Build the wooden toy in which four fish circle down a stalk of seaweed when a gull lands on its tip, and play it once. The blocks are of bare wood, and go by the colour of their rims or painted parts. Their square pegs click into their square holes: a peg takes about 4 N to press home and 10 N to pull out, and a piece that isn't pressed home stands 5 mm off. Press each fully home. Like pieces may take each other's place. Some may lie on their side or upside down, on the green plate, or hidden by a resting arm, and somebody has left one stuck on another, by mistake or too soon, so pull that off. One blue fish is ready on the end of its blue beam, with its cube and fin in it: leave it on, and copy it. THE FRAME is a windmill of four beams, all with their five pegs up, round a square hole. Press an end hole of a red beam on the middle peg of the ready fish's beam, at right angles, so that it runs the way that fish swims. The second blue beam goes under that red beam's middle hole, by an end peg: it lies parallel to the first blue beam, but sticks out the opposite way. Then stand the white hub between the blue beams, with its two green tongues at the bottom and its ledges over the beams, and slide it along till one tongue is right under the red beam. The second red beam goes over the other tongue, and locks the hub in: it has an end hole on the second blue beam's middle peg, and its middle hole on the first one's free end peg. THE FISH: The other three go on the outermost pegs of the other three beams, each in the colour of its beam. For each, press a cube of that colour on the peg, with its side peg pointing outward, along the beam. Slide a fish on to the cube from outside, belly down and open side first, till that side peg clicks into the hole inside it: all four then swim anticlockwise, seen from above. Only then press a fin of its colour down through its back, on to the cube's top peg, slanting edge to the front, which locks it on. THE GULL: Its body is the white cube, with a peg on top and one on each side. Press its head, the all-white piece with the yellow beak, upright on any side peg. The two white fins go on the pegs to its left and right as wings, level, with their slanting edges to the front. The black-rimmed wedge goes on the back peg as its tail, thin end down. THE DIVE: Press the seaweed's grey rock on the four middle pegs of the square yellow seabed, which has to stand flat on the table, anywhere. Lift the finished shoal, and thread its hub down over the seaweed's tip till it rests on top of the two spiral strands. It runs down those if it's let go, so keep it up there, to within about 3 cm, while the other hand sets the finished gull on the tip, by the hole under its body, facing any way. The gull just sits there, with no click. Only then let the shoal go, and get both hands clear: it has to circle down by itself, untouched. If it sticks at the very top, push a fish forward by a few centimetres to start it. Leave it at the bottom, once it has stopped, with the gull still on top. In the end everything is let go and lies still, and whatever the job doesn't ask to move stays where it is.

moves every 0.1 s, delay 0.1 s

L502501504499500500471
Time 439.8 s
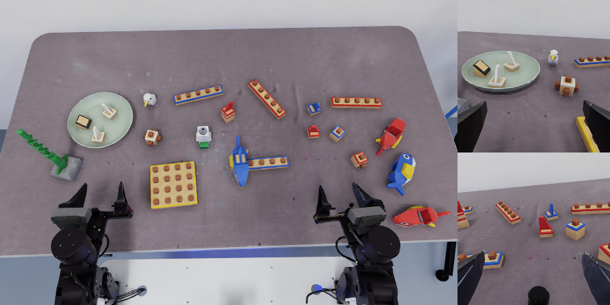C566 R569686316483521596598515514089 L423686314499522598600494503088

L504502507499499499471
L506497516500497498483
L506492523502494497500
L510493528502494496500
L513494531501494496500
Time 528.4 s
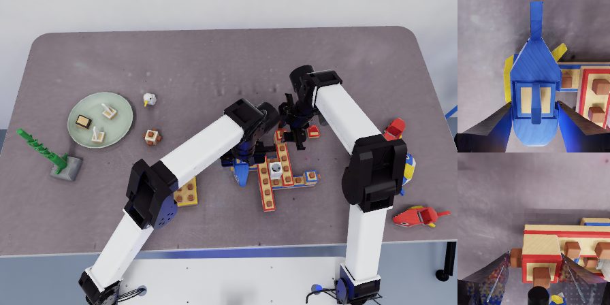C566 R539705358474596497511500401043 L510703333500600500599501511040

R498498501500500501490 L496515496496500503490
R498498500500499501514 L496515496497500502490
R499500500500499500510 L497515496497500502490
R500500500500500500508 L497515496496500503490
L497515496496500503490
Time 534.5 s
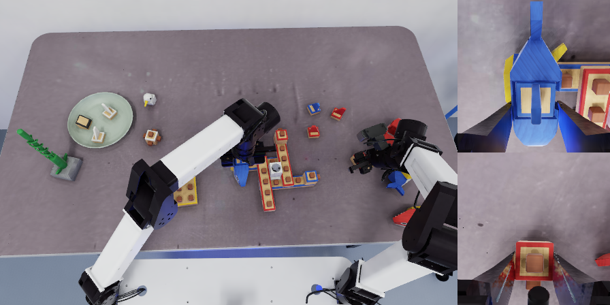C566 R597712344485592536592500538032 L510703333500600499599501511040

L496515496497500503490
L497515496497500503490
L497515497496500503490
L496515497496500503490
L496515496496500503490
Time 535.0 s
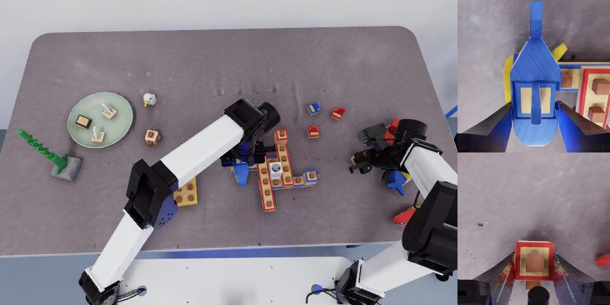C566 R597712344485592536592500538032 L510703333499600499599501511040

L497515496497500502490
R500496498499501500490 L497515496497500502490
R500491496498501500490 L497515496496500503490
R491477490496503500490 L497515497496500503490
R483463487496504500490 L497515496496500503490
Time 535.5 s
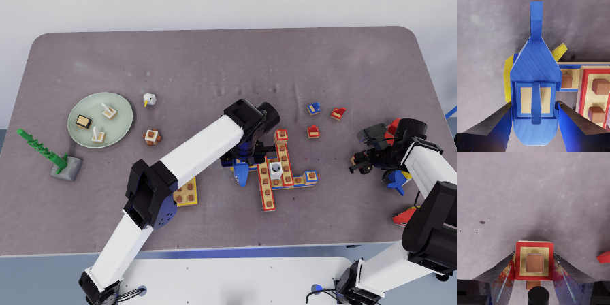C566 R597711342485593534593502538032 L510703333500600500599500511040

R465457480495506500490 L496515496496500503490
R453459472493509499490 L497515496496500503490
R442466467494511499490 L497515496496500503490
R440472465495513498490 L496515496497500503490
R437479464498513498490 L496515496497500502490
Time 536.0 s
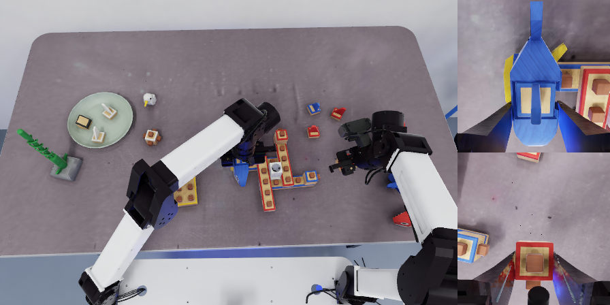C566 R576693332489595528595502530032 L510703333500600499599501511040

R437483465500514498490 L497515496496500503490
R437489466504514499490 L497515496496500503490
R437493468506514500490 L497515496496500503490
R440503471508512502490 L496515496496500503490
R443511474509511504490 L496515496496500503490
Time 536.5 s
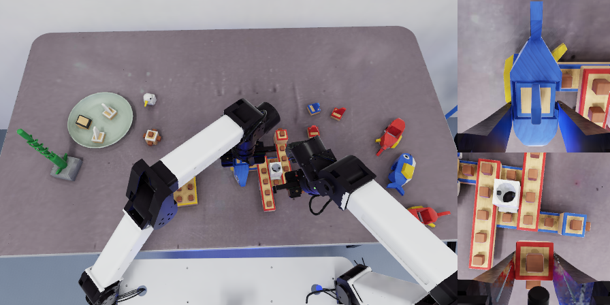C566 R543689315495595531598499519032 L510703333500600500599500511040

R460519483507508504490 L497515496496500503490
R474522491506506503490 L497515496496500503490
R490517498504504501490 L496515496497500503490
R497511501503502501490 L496515496497500502490
R501503504503501501490 L497515496496500503490
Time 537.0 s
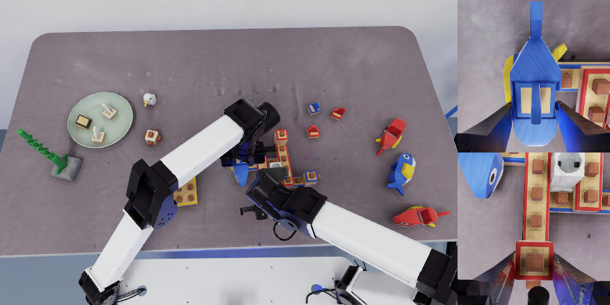C566 R528699307495593536599500513032 L510703333500600500599500511040

R502499504 L497515497496500503490
R501497504 L496515496496500503490
R501496504 L496515496497500503490
R501496504 L497515496496500503490
R502496504 L497515497496500503490
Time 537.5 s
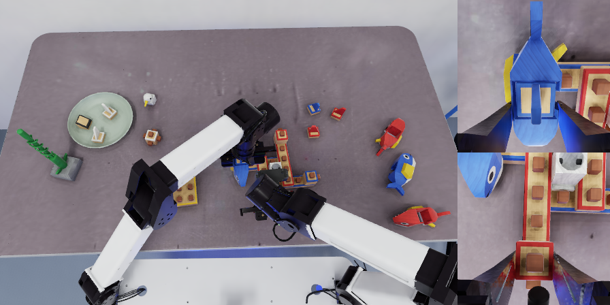C566 R528700307495593536599501513032 L510703333500600500599500511040

R501496503 L496515496496500503490
R501498502 L496515496497500502490
L496515497497500502490
L497515497496500503490
L497515496496501503490
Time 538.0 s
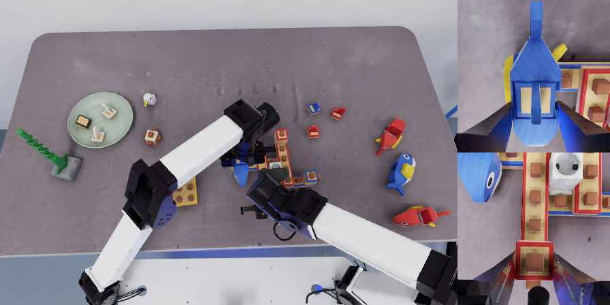C566 R529699308495592538599501512032 L510703333500600500599500511040

L497515496496500503490
L497515496496500503490
L496515496496500503490
R500501499 L496515496497500503490
R500503499 L497515496497500503490
